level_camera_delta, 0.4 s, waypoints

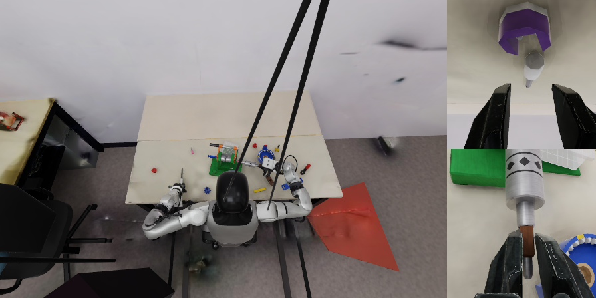R 196 1022 463, -67 66 34, 23 -25 94, 10. L -258 1077 379, -2 76 65, -100 0 -4, 31. Camera 1119, -1 87 49, 100 1 0

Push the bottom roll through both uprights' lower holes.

R494503498500495496490 L500500500500500500499
